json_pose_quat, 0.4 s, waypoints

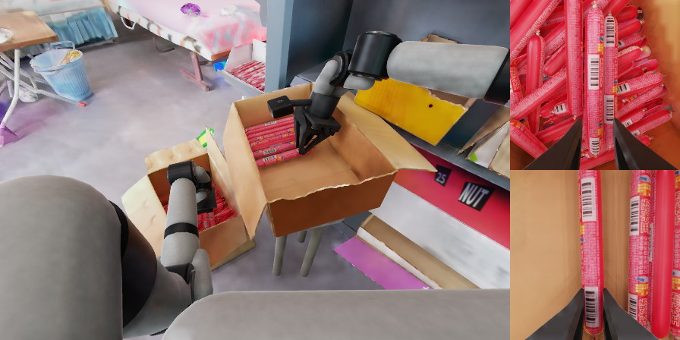R 499 -51 482, -15 27 -95, 97 23 -8, 15. L 529 220 197, 26 -2 -96, 17 -98 7, 25. Base. Camera 64 58 864, 69 0 -72, -1 -100 0
{"right": {"position": [0.499, -0.051, 0.482], "rotation": [0.142, -0.617, -0.772, -0.059], "gripper": 0.015}, "left": {"position": [0.529, 0.220, 0.197], "rotation": [0.024, 0.987, 0.092, 0.132], "gripper": 0.025}, "base": [0.000, 0.000, 0.000]}

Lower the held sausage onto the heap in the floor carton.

{"right": {"position": [0.503, -0.049, 0.569], "rotation": [0.139, -0.590, -0.779, -0.161], "gripper": 0.000}, "left": {"position": [0.521, 0.225, 0.276], "rotation": [0.032, 0.978, 0.074, 0.194], "gripper": 0.027}, "base": [0.000, 0.000, -0.001]}
